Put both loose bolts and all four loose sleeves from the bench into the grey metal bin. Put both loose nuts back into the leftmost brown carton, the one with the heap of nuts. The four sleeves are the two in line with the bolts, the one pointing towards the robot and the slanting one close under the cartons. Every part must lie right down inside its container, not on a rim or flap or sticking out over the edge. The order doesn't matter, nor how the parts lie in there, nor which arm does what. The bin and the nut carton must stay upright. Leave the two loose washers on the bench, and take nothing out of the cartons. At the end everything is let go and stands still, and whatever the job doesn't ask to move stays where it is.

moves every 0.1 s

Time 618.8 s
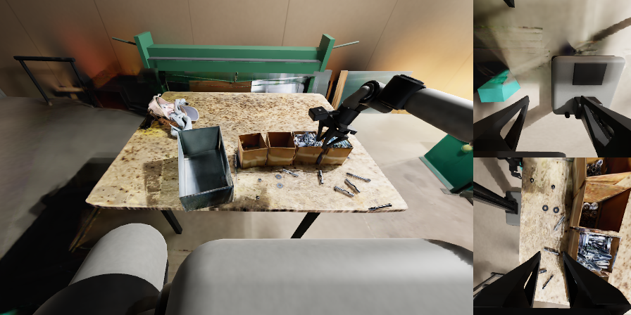C545 R572597360470595494490503599037e615542276 L455730277500599514600500500089e463611225

B518505503
B518505503
B518505503
B519505503
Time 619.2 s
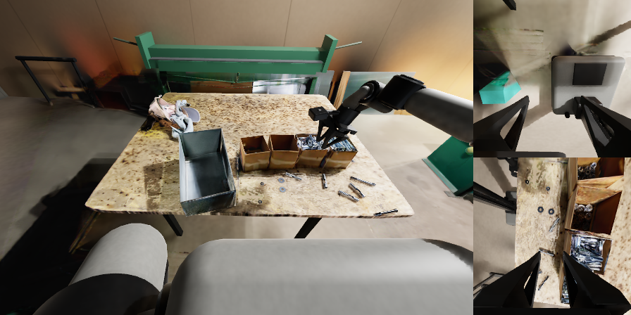C545 R572596360470595494490503599037e616541276 L456730276500599514600500501089e464610224

B519505503
B519506503
B519506503
B519506503
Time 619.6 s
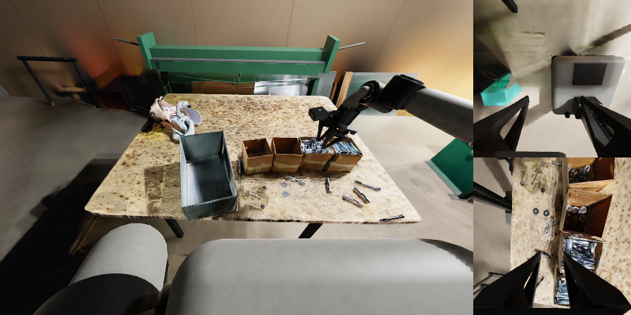C546 R573597358470595493489503599037e617542275 L457730274500599514600500502089e466611221

B519505504
B514504503
B509503501
hold
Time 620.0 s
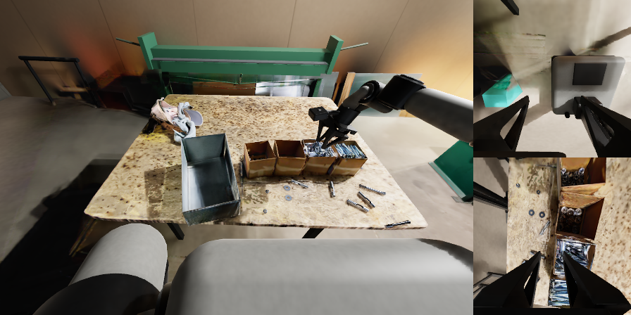C546 R576594358470595494490503599037e619539273 L459727274500599514600500501089e468608221

hold
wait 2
R511504494500507499500
R522510487500514498500
R534519479499522497500
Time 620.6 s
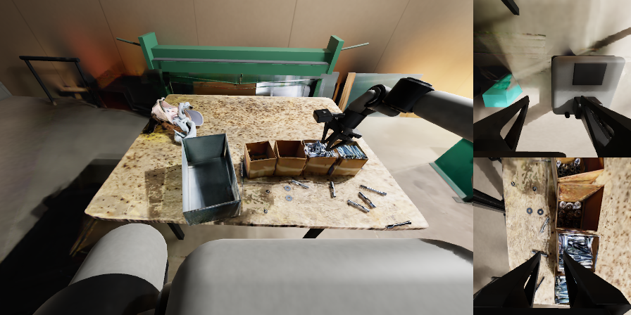C546 R581596355470595499503502600037e621536269 L459727274500599514600500501089e468608221

R538524477499526496500
R541526475499528496500
R540526474499528496500
R540527473498527496500
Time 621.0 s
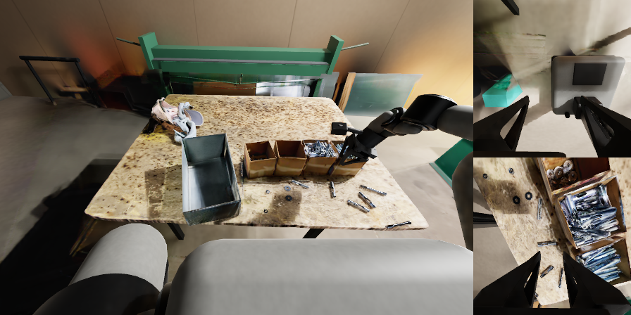C546 R596605347475596510541501591037e624528261 L459727274500599514600500501089e468608221

R539527474497527496500
R538526475497527496500
R538526475497528497500
R540527475497528497500
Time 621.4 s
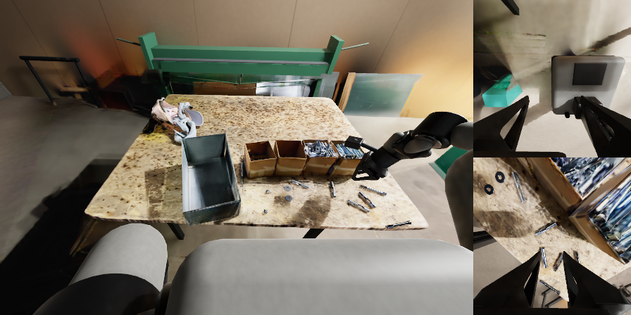C546 R609616338483597515572501569037e624524257 L459727274500599514600500501089e468608221

R541527475497528496500
R535527478497525497500
R531526479497523498500
R521523485498515499500
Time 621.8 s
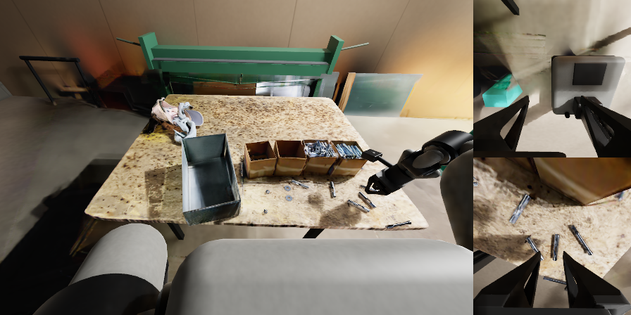C546 R623625331492598517591500542037e624525257 L459727274500599514600500501089e468608221

R512520490498508499500
R503512496
R501505497
R501501498
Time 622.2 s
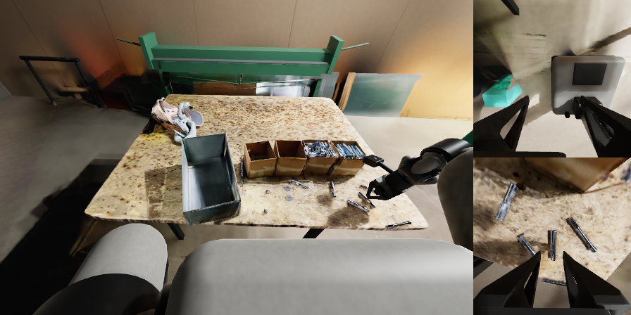C546 R625629329494599516593500537037e624527257 L459727274500599514600500501089e468608221

R501501498
R501501498
R501501498
R501501498
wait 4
R501502500
R501505501
R501507502
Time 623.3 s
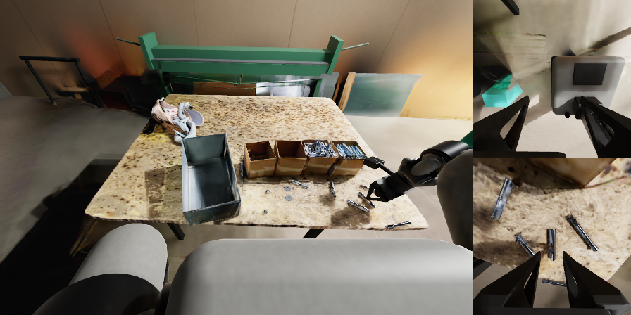C546 R626631328493599515593501536037e624528257 L459727274500599514600500501089e468608221

R499507503
R501505503
R501504504
R500504504502498500500
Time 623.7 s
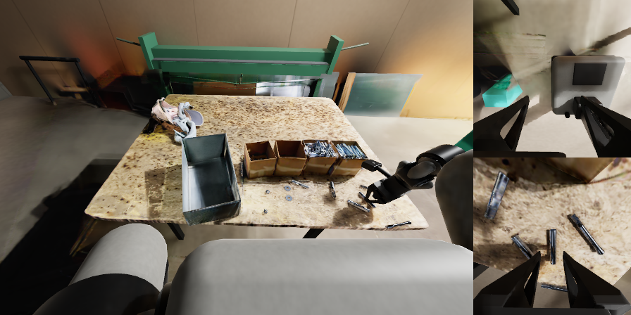C546 R626634328493599515593501536037e624531258 L459727274500599514600500501089e468608221

R499504505
R500504503
R500505503
R499503504
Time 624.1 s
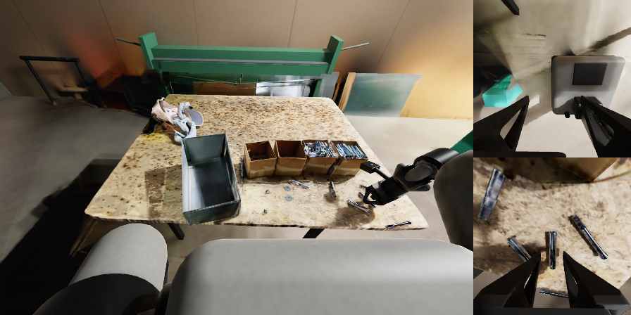C546 R626637329493599515593501537037e625532258 L459727274500599514600500501089e468608221

R499502504
R500501504
R501501504
R500501504
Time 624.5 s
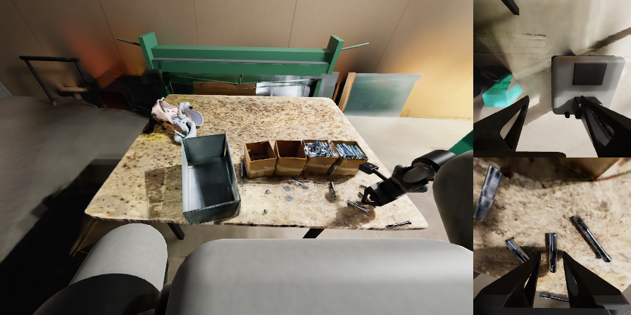C546 R625638329493599515593501537037e625534259 L459727274500599514600500501089e468608221

R500500505
R500500505
R500501504
R500500500500500500500
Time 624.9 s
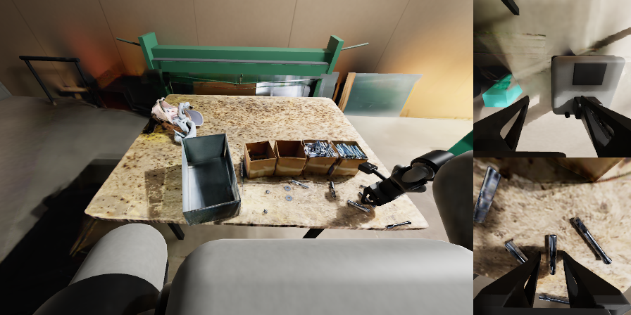C546 R625639329493598516593501537037e624534259 L459727274500599514600500501089e468608221

hold
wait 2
R501500501500499499487
R500500502500499499487
R499500502500499500468
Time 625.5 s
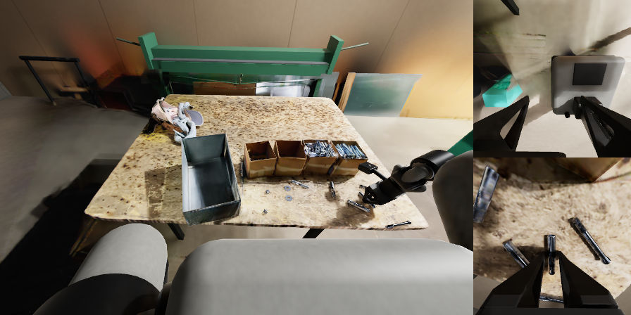C546 R626639330493599516593500537018e624534259 L459727274500599514600500501089e468608221

R498500502501499500476
R499498500500500500488
R499498500500500500490
R499498500500499500490
R499498500500499500490
R499493500
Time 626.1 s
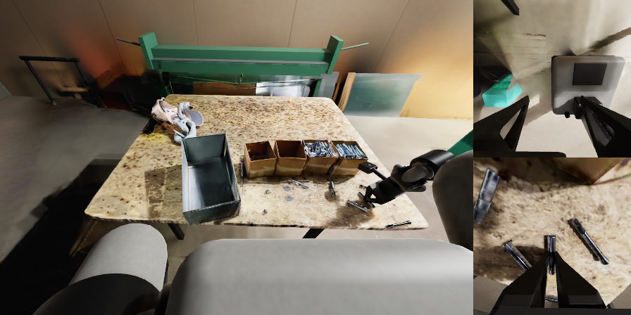C546 R626638330493598516593500537011e624534259 L459727274500599514600500501089e468608221

R499488500
R501476498
R499467498
R500475499
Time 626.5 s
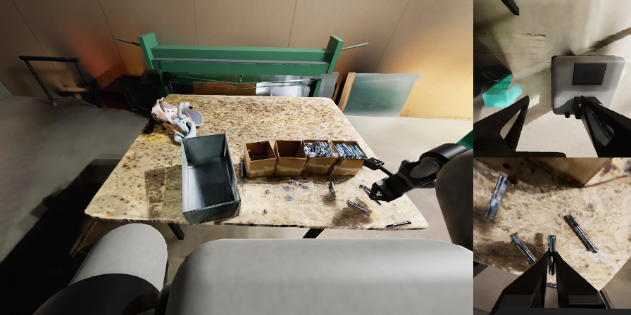C546 R628631329495598517593499537011e624529257 L459727274500599514600500501089e468608221

R500488500
R495497498
R494499499
R494498500
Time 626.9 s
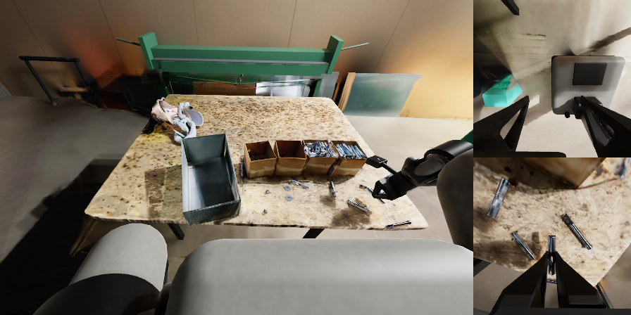C546 R628630329495599516593499537011e624527257 L459727274500599514600500501089e468608221

R496498500
R497498500
R499498501
hold
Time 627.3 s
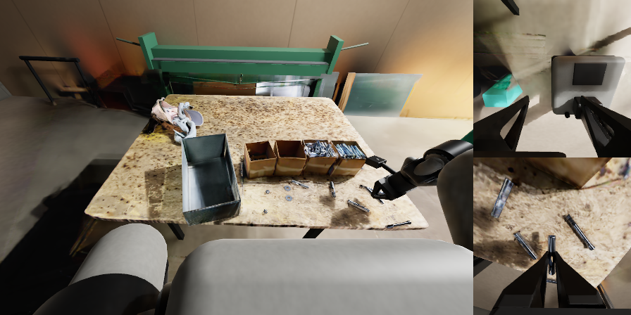C546 R627630329494599516593500537011e624527257 L459727274500599514600500501089e468608221

hold
hold
R487495500500496500490
R473490500500492500490
R452486501501485500490
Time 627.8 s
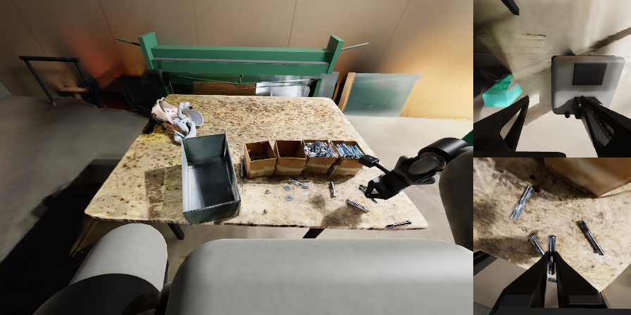C546 R618628328490598515589502545012e624526257 L459727274500599514600500501089e468608221

R447484501501481498490
R442483501501480498490
R440484503502480498490
R437485503502479499490
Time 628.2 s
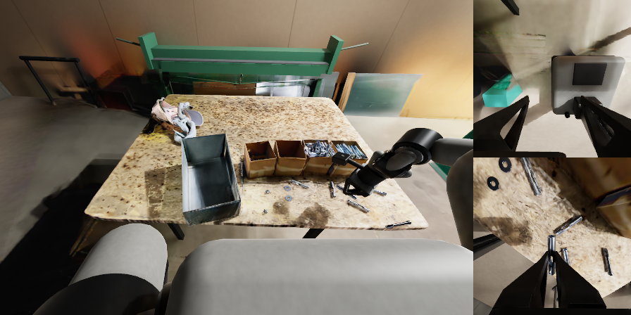C546 R594621328488599512574501568012e624527258 L459727274500599514600500501089e468608221

R436485502501478500490
R436485502501478500490
R435485502501479500490
R433485501501479501490
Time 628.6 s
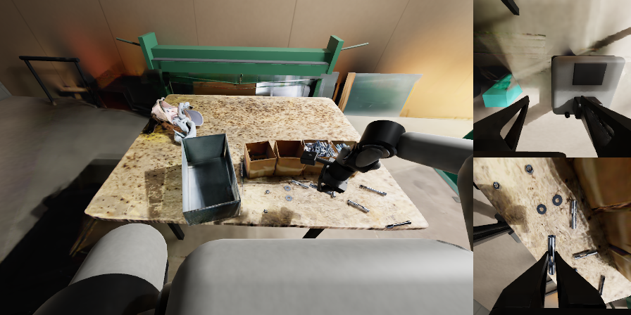C546 R570616327486599508551500586012e622535265 L459727274500599514600500501089e468608221

R432484503501478502490e483513533
R432482504501478501490e477503538
R435479508503479500490
R437478512504480500490
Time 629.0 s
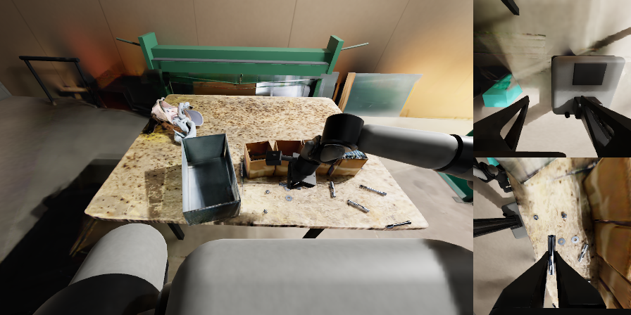C546 R543611326483599502522501597012e613538279 L459727274500599514600500501089e468608221

R435483505502479501490
R434483504502478500490e460485540
R434482505502478500490e456480538
R432482505502478501490
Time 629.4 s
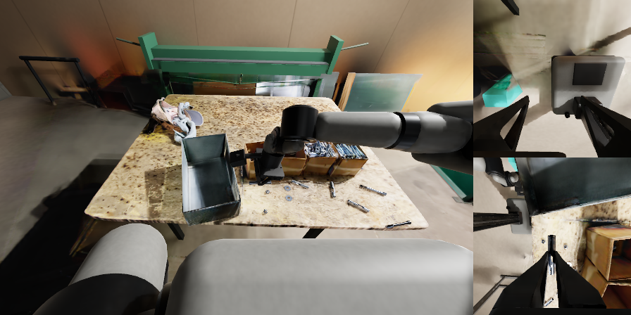C546 R518605326484599497493501600012e597534294 L459727274500599514600500501089e468608221

R432485503502478501490
R433496501501478500490
R432502502501478501490
R438516501501479501490
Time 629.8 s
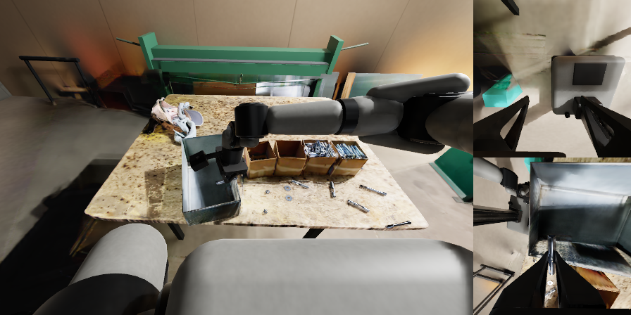C546 R492605326485599493464501593012e577533304 L459727274500599514600500501089e468608221

R445527499501480501490
R461542498500480500490
R472551498500480500490
R486551498500484500490
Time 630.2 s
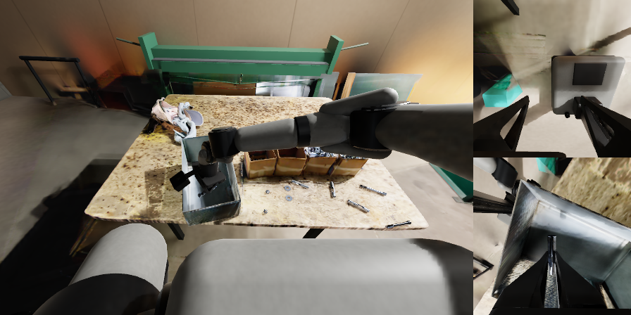C546 R478622326487599490440500580012e563539307 L459727274500599514600500501089e468608221

R493545499499486500490
R496532500500491501490
R498524499500495501490
R498512500500498501515
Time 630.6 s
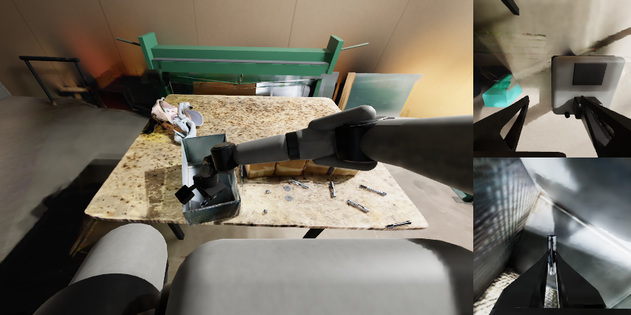C546 R478634325489599487432502573012e560546306 L459727274500599514600500501089e468608221

R497505502501500501515
R498500502502500501513
R498500503
R499500503
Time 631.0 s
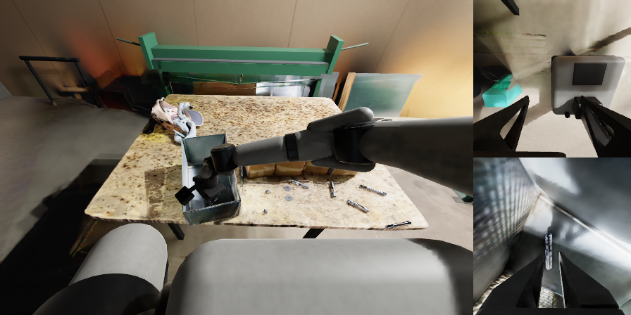C546 R477635325489599487431501573024e560546306 L459727274500599514600500501089e468608221

R499501503
hold
hold
hold
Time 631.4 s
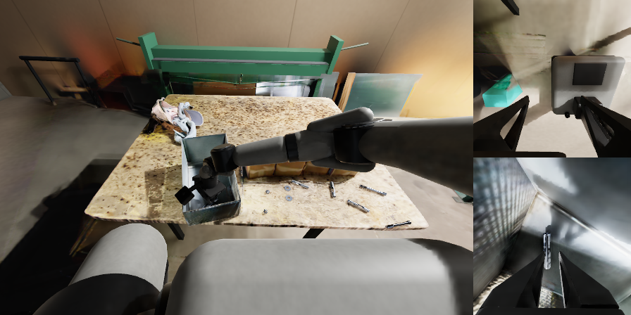C546 R477635326488599488431500573024e560546306 L459727274500599514600500501089e468608221

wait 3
R501484500500501500500
R502469499499502499500
R511449499499504499500
R520440499500505498500
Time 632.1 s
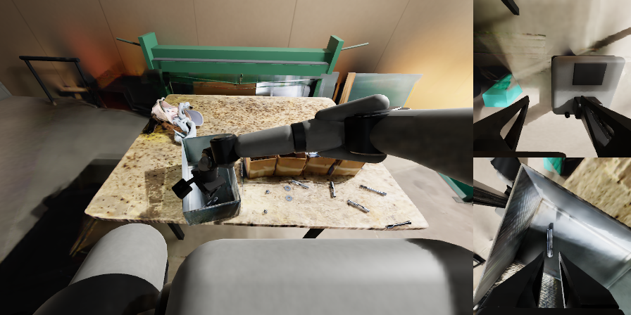C546 R479622325488599489434500575024e564539306 L459727274500599514600500501089e468608221

R538447498500506497500
R550457497500507497500
R562471496499507497514
R567480495499507497514
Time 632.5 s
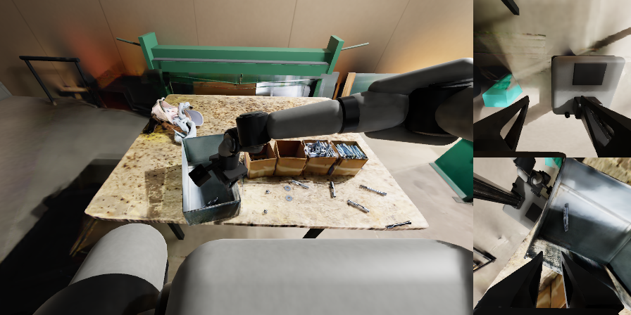C546 R498607323490599491440501580033e580526301 L459727274500599514600500501089e468608221

R569490494500508497509
R568497491500507497500
R567502491499506498500
R566502494500507498500
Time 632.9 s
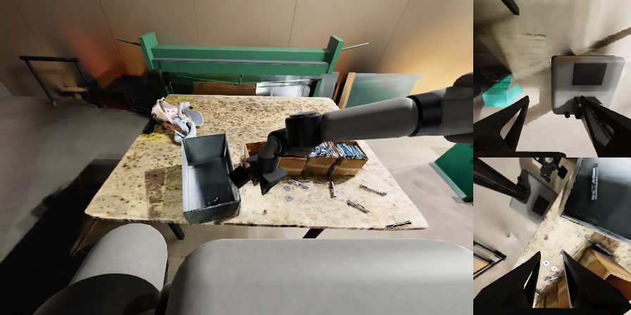C546 R524608320493599490447504585037e598518288 L459727274500599514600500501089e468608221

R567503494501507498500
R565502493501506498500
R566502494501506498500
R565502494501506498500
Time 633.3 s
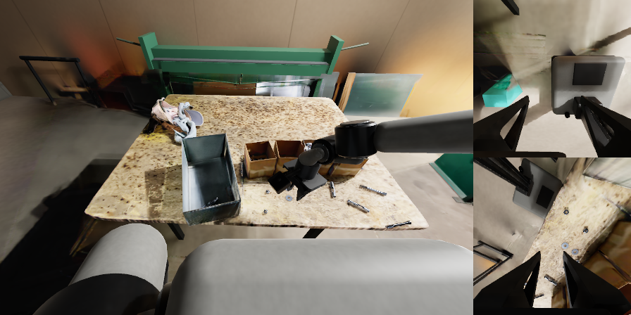C546 R550610317495599491454505588037e610512271 L459727274500599514600500501089e468608221

R565502493501507498500
R566503494501507498500
R568503495501507497500
R569503494500507497500
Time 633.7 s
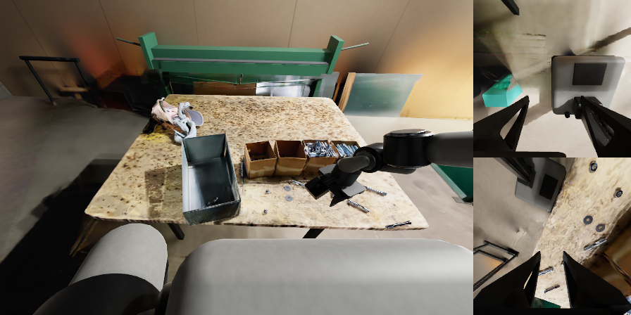C546 R575612314496600491460506592037e615509256 L459727274500599514600500501089e468608221

R566503493500507498500
R567504493501507498500
R566506491500507498500
R566507490499507498500
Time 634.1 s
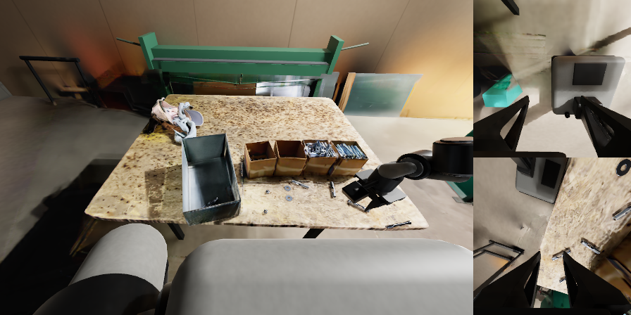C546 R601615311498600492469507595037e616508247 L459727274500599514600500501089e468608221

R565508491500507498500
R564509493500506498500
R561514492500506498500
R558517493500506498500
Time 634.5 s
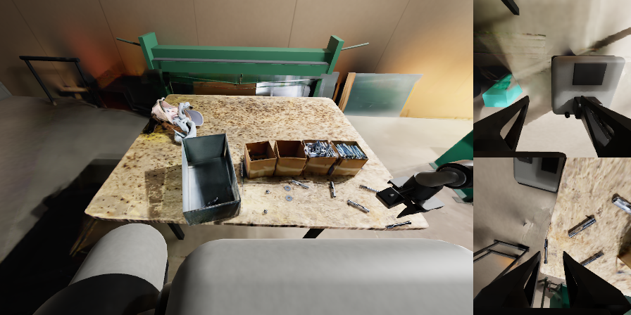C546 R627620308500600492477508597037e617510247 L459727274500599514600500501089e468608221

R545522493499504498500
R534524496499503499500
R516523499
R507521501500501500500
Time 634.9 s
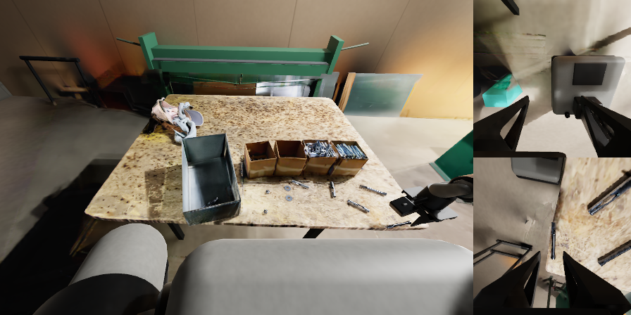C546 R640629306502600491482509598037e619515253 L459727274500599514600500501089e468608221

R501511501e504508503
R499502503e503503499
R501498498
R501499495
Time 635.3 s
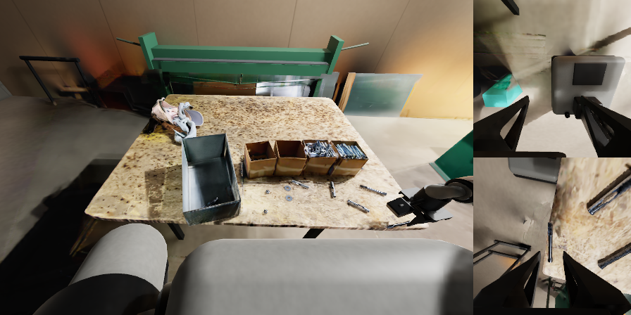C546 R640631307502600492482508598038e619517254 L459727274500599514600500501089e468608221

R501498498
R500499499
hold
hold
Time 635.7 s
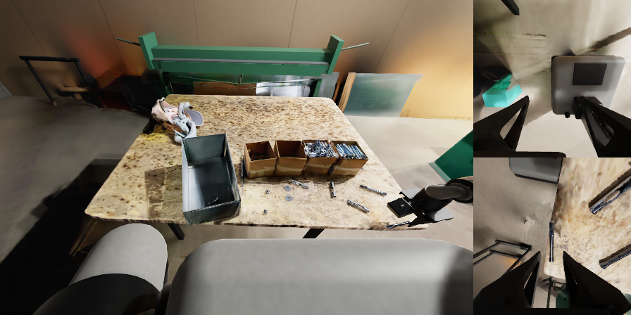C546 R640631307502600492482509598038e619517254 L459727274500599514600500501089e468608221

hold
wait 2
R501505499
R503512498
R503515498500501501500
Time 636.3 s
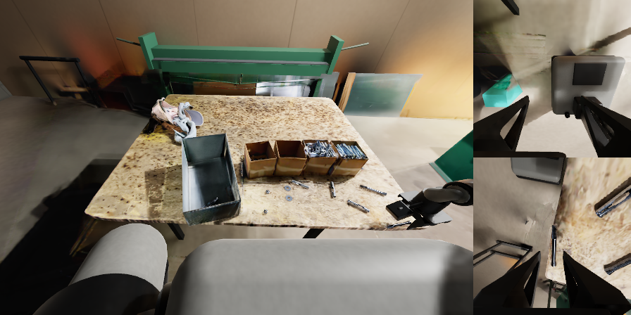C546 R640634305501599490482510598038e619518255 L459727274500599514600500501089e468608221

R502513501
R501508503
R499506504
R500505505502500500487
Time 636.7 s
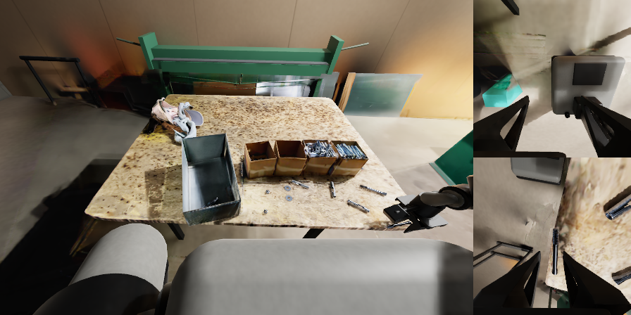C546 R640638305501599490482510598035e620520257 L459727274500599514600500501089e468608221

R501504504502500500487
R502502504502500499468
R503501503501500499477
R502500503501500500489
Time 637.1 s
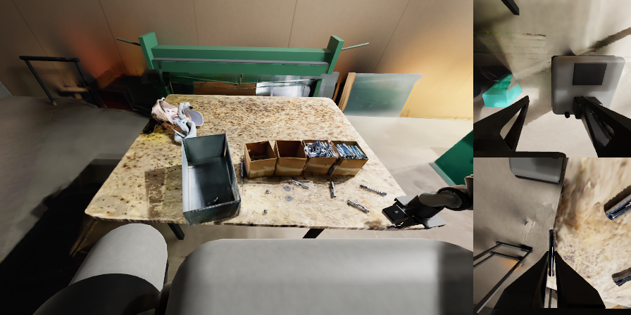C546 R640639305501600490483510598011e620521257 L459727274500599514600500501089e468608221

R501500503501500500490
R501500502501500500490
R500500502
R500494502
R500488503
R500477503
R501467503
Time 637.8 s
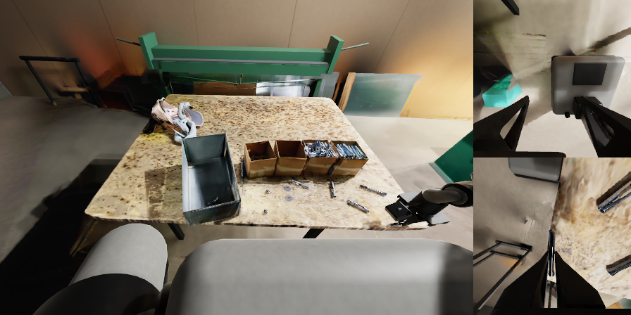C546 R641634306502600491483509598011e620519256 L459727274500599514600500501089e468608221

R499476502
R499490500
R497499497
R497499497
R497499497
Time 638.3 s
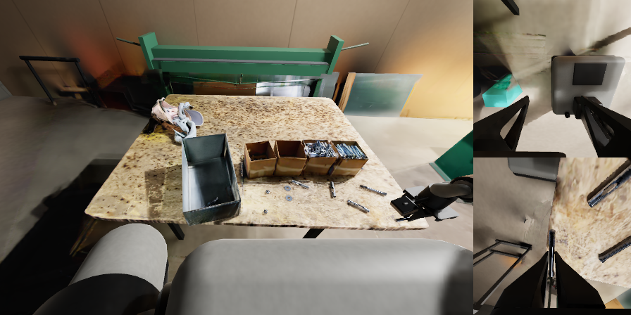C546 R642629307503600492483508598011e619516253 L459727274500599514600500501089e468608221

R496499497
R497500498
hold
hold
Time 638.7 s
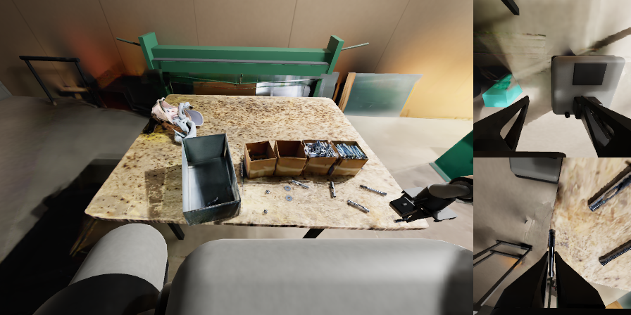C546 R641630307502600491483509598011e619516253 L459727274500599514600500501089e468608221

hold
R498486507500498500490
R496473513500495500490
R483459525502491500490
R471453532503489499490
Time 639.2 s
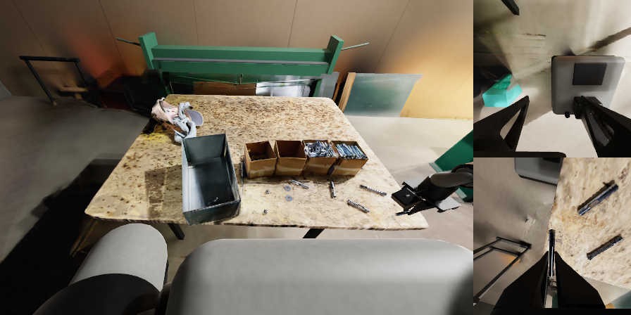C546 R636620311502599490476510596011e618512251 L459727274500599514600500501089e468608221

R455459531503487500490
R449466528503487500490
R444476523503487499490
R441482521502487499490
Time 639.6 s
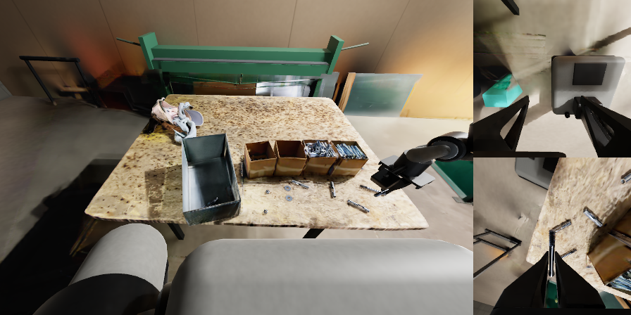C546 R614608320502600493459507591011e617508249 L459727274500599514600500501089e468608221

R437489517501486500490
R437491516502486500490
R437492515502486499490
R436493515502487499490
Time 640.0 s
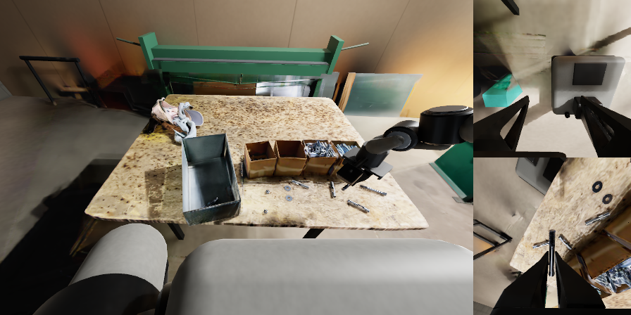C546 R589605325503600495443506582011e616509255 L459727274500599514600500501089e468608221

R435493516502487500490
R435493515502486500490e496512531
R435492516502486500490e494515535
R433495515501486501490
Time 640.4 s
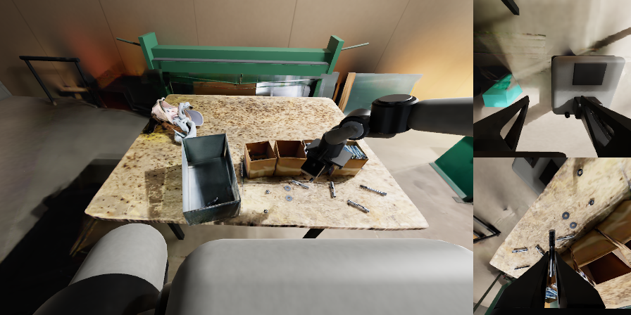C546 R564602331503600497429505571011e613513267 L459727274500599514600500501089e468608221

R434498511500487501490
R432494515502487501490
R433493516502487500490
R433494515502486500490
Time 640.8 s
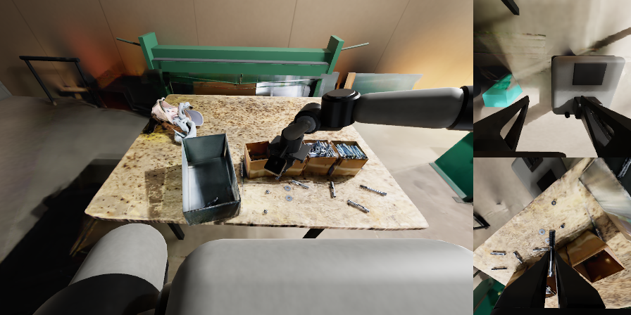C546 R537600334503600497417504556011e604519284 L459727274500599514600500501089e468608221

R434495516502487501490
R433494516502487501490
R432496515501487501490
R431498513501487502490
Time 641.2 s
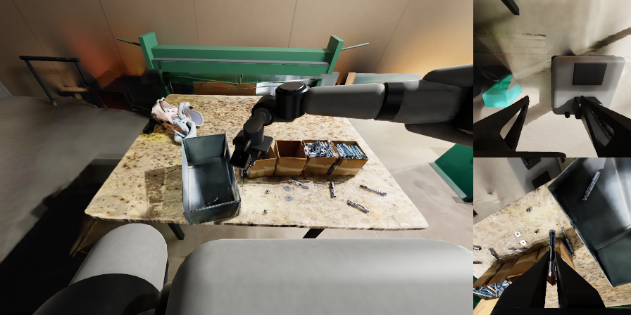C546 R512599340503600499409503541011e589526298 L459727274500599514600500501089e468608221

R432506512501487502490
R433512512501487501490
R439526510501488501490
R442534508501488502490
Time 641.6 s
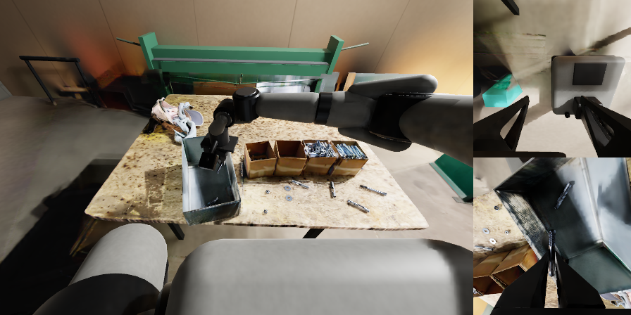C546 R488606345503600500403502525011e569535307 L459727274500599514600500501089e468608221

R457546505500493502490e453525506
R467553503500498502490e460526502
R481550501
R489545500
